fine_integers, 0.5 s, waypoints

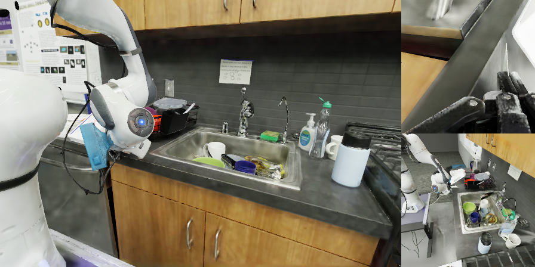R 389 160 186, 42 78 -47, 22 41 88, 3. Camera -143 -394 465, 90 32 -30, 34 -94 3
38882,16017,18570,6125,24171,14519,298

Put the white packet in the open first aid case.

39672,16981,32731,4641,25490,14355,3
